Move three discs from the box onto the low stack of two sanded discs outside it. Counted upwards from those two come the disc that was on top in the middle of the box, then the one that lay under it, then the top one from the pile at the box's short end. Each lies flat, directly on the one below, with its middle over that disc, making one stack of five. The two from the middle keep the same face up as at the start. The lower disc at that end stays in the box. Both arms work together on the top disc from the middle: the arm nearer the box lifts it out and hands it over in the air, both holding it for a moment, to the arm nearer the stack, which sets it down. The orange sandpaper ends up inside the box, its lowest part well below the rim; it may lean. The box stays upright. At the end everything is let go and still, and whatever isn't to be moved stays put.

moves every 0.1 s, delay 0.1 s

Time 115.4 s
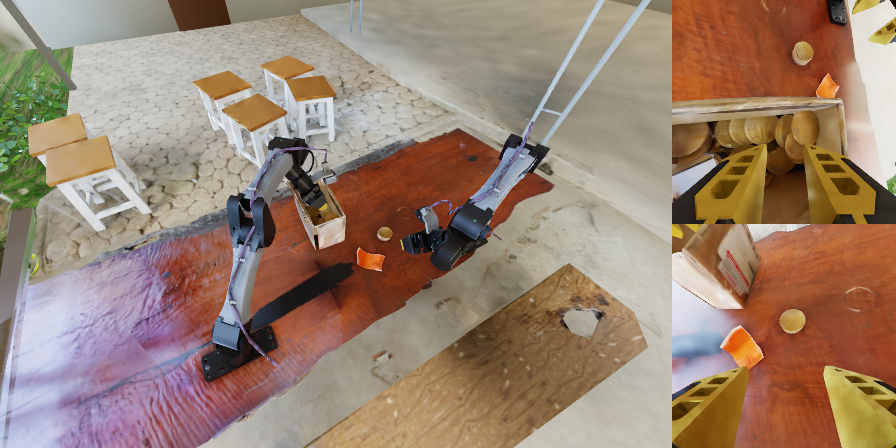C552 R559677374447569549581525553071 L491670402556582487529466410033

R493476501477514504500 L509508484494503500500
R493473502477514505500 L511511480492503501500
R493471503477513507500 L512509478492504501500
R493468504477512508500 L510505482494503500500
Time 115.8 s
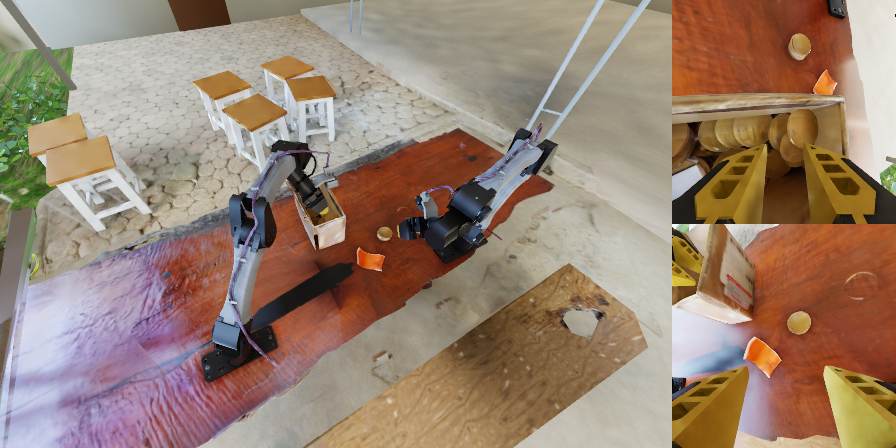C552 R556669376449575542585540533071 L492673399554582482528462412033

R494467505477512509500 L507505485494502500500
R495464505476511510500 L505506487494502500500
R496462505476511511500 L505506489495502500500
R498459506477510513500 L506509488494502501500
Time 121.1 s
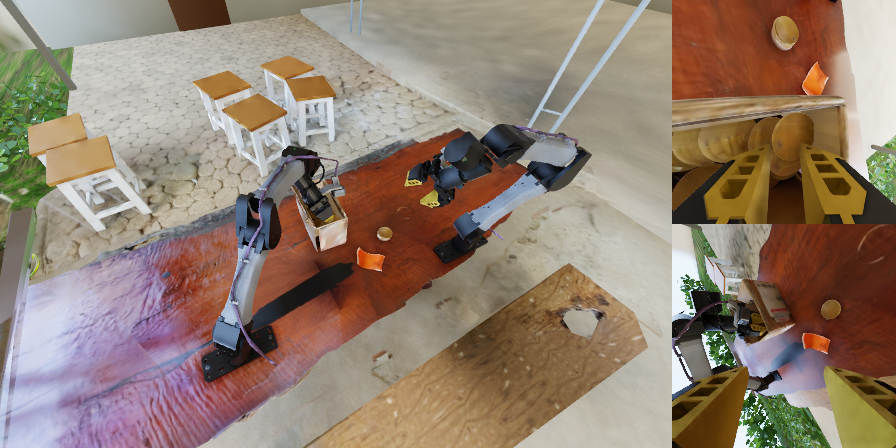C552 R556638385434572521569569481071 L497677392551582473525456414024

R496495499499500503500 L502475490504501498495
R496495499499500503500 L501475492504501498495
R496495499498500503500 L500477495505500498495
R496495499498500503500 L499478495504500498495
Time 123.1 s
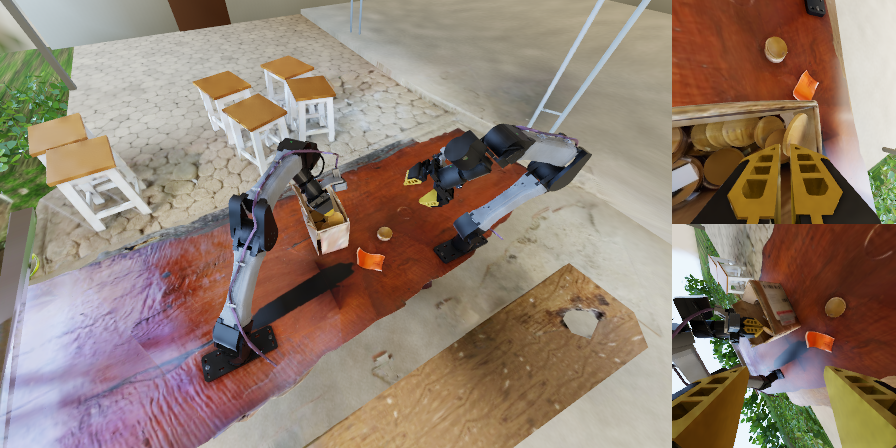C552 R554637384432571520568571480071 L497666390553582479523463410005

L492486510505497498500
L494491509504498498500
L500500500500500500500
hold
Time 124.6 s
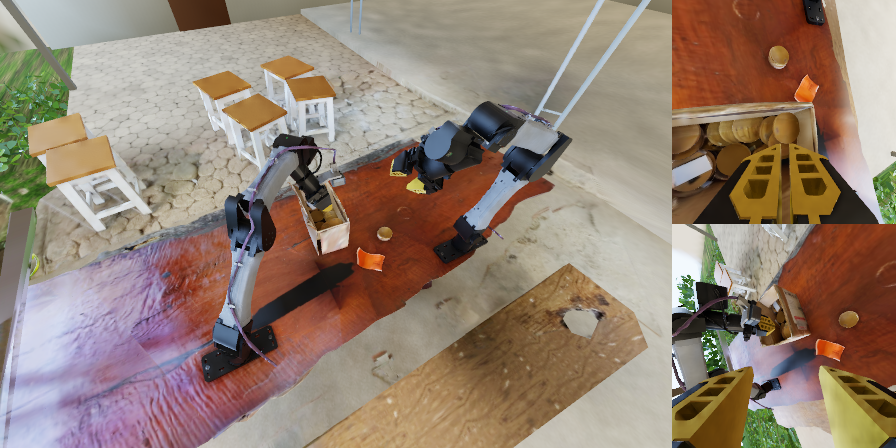C552 R540621380441572537577564497061 L497663392555582483523466409004

R478517502522501488500 L498500502
R478522500522500488500 L498500502
R477526499522499487500 L498500502
R484520500519499490500 L498500502
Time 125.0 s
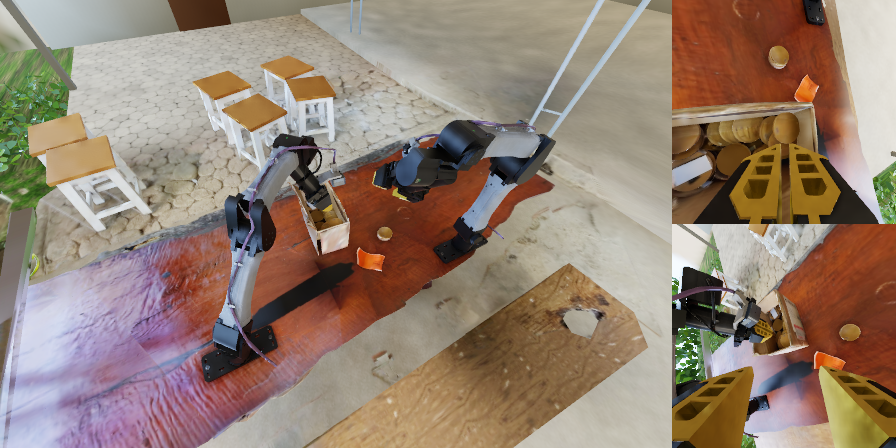C552 R532628378449571549583556506061 L497663392555582483523466409004

R482522499519498491500 L498500502
R481525497520498491500 L498500502
R478533496522497489500 L498500502
R483530497519498489500 L498500502
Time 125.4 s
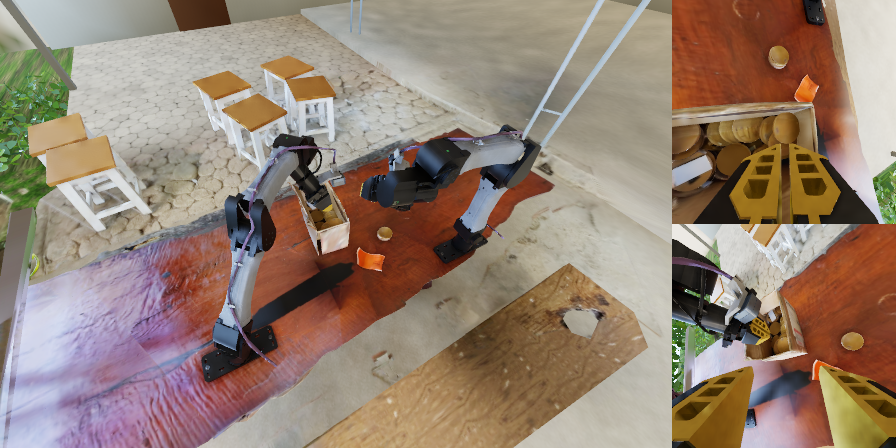C552 R525635377454568557587548513061 L497663392555582483523466409004

R484531497519497489500 L498500501
R484530497520497490500
R481535496522497489500
R481542495524496488500
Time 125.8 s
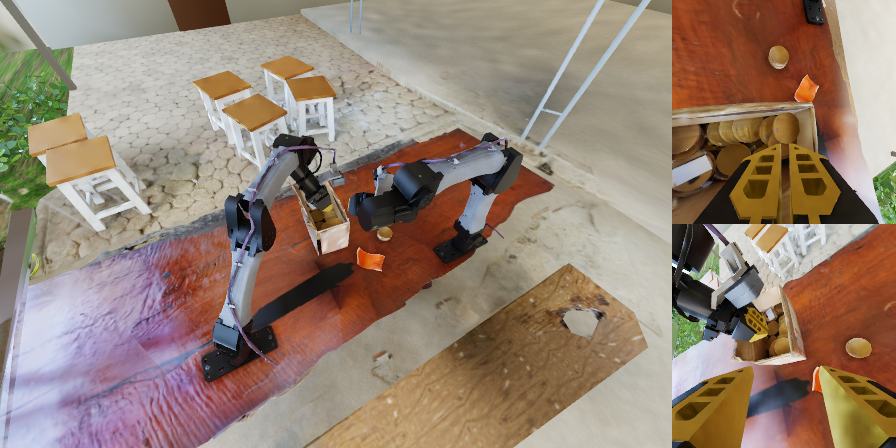C552 R517644375458565563590540519061 L497663392555582483523466409004

R482543495524496487500
R485541496524495488500 L500500500500500500508
R486540496524495488500
R488541496524494488500
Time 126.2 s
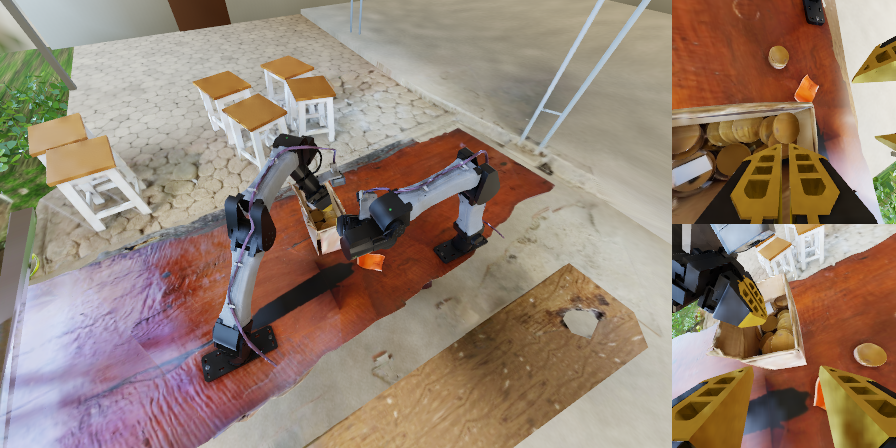C552 R510658373462559572592528526061 L497663392555582483523466409003

R490542496524494488500
R492543497525494488500
R495544498525493487500
R497543498525493487500
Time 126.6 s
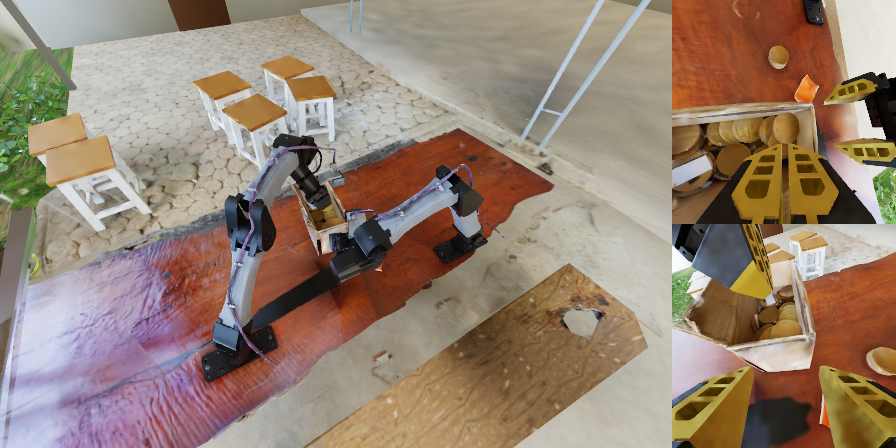C552 R504673371464550579593515533061 L497663392555582483523466409002

R496543504523494488500
R495542510521495489500
R498530511518496491500
R498522513514497492500
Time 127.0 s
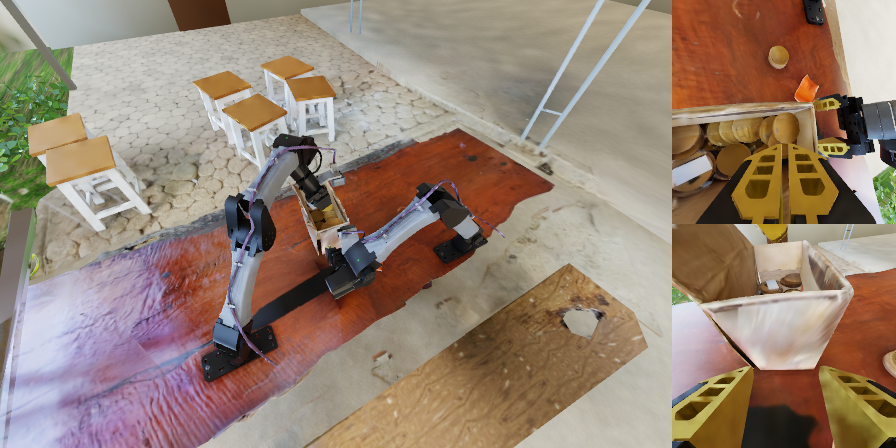C552 R502684371464543583593506537061 L497663392555582483523466409002

R497515517512498494500
R495506520511498495500
R496499521510499496500
R497496518510499496500
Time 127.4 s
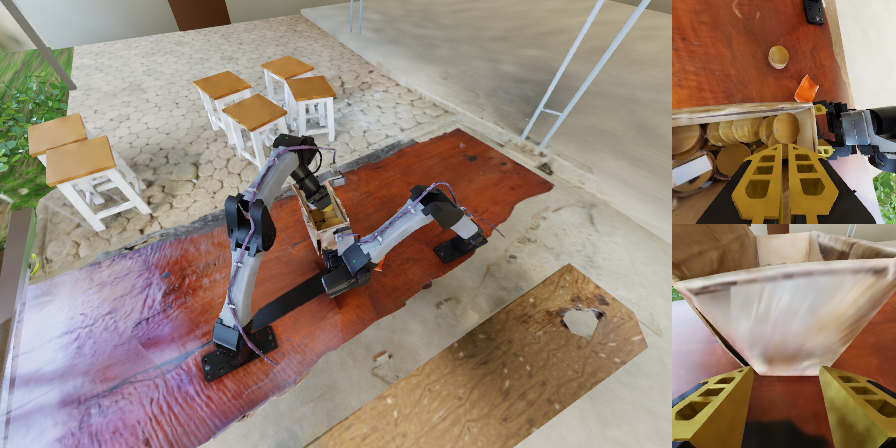C552 R498688375464542583592504538061 L497663392555582483523466409002

R499495515509498496500
R501495515510499496500
R502494517509499496500
R501491519509500497500
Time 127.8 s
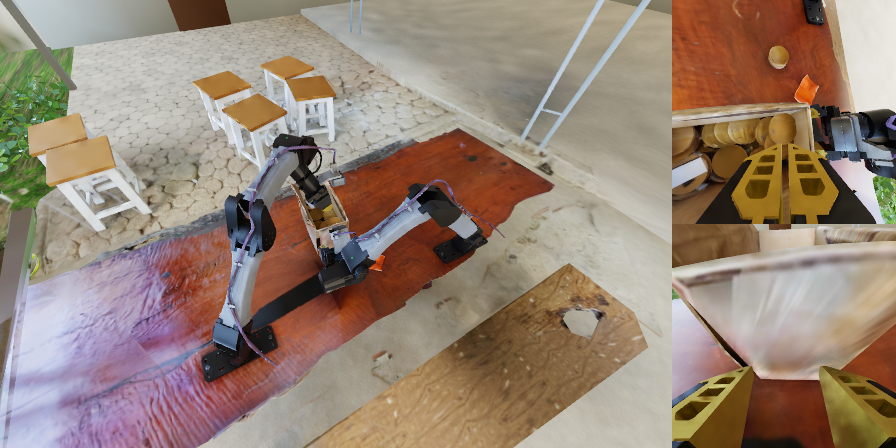C552 R496689377463541583592503539061 L497663392555582483523466409002

R502491519509500497500
R501488519508501498500
R502487518508501498500
R503487515508501498500
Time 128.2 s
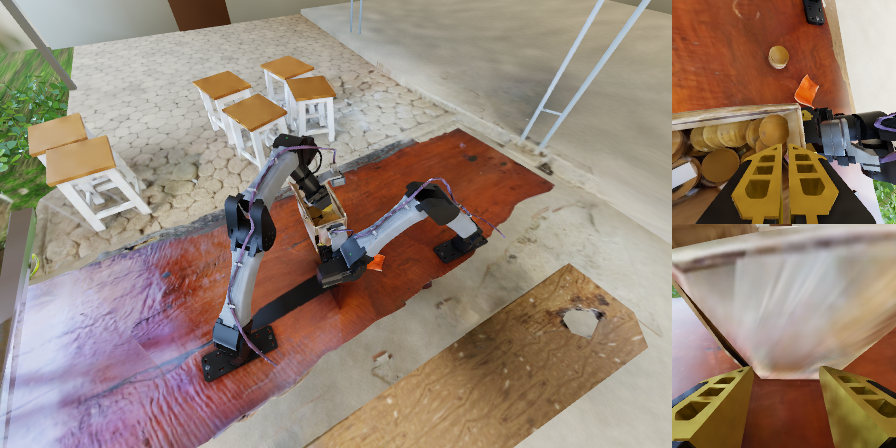C552 R494690380463541583592502540061 L497663392555582483523466409002

R504487515508500498500
R504487515508500498500
R505487514508501498500 L500500500500500500508
R506487512507501499500
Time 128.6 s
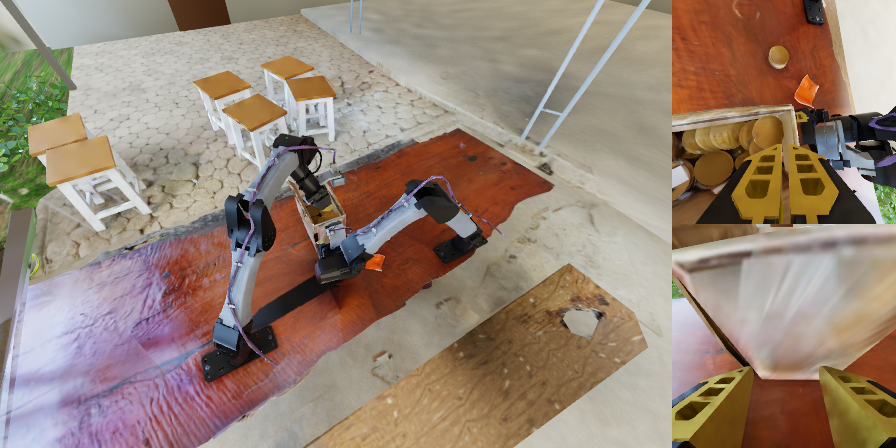C552 R493690382463541583591501540061 L497663392555582483523466409002

R507487510507501498500
R507489506506501498500
R506491504504501498500
R506491504504501498500
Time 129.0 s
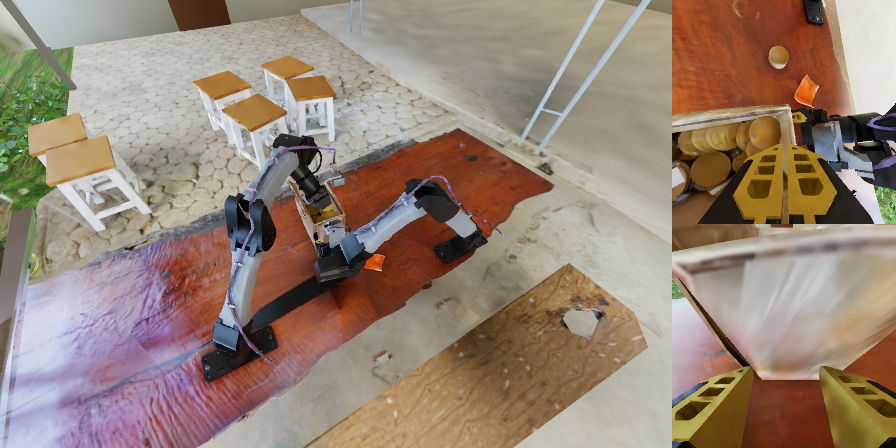C552 R493690382463541583591501540061 L497663392555582483523466409000

R506491504504501499500
R506491504504501498500
R506491504504501498500
R506491504504501498500
R506490504504501498500
R506491504504501498500
R506491504504501498500
R506491504504501498500
R506491504504501498500
R506491504504501498500
R505491504504501499500
R504491503503501500500
R502492502
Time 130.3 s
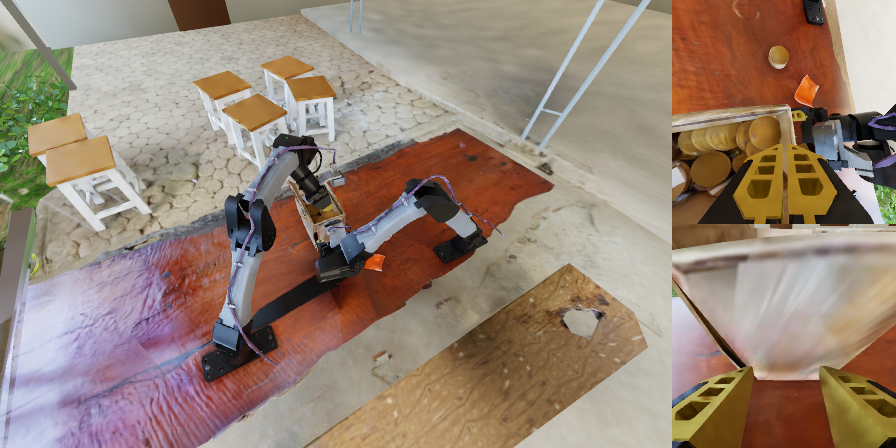C552 R494689383464540584592499540061 L497663392555582483523466409000

R501493502
R501494502
R501494502
R501494502
R501494502
R501494501
R501494502
R501494502
R501494502
R501494501
R500494502
R500495501
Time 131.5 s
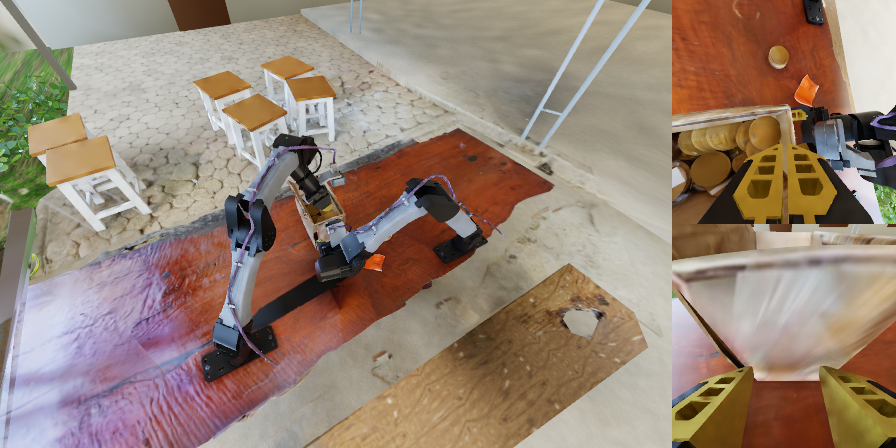C552 R494689383464540584592499540061 L497663392555582483523466409000

R500495501
R500495501 L500500500500500500508
R500495501 L494506512500498500529
R500495501 L488513524501495500529
R500495501 L486521528499495500516
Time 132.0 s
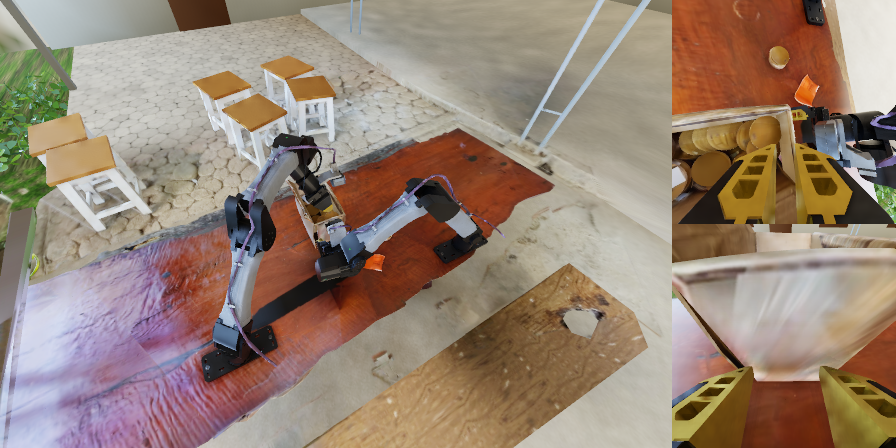C552 R494689383464540584592499540061 L496662392555582484523467409021

R500496501 L488536527495495501500
R500496501 L498544516492498503500
R500497501 L506543504491501503500
R500498500 L507537498491502503500
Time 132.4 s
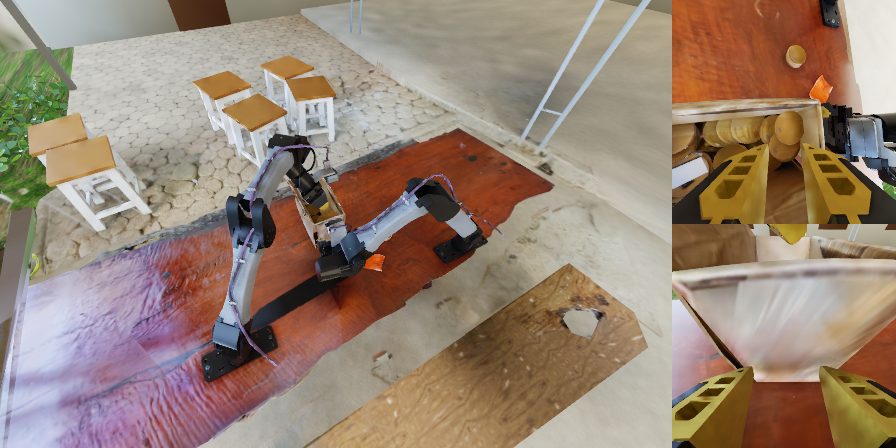C552 R494688383464539585592498540061 L492668399556582486528466410029

L506535495491502503500
L505533495491502503500
L505534494491502503500
L505533494491502503500
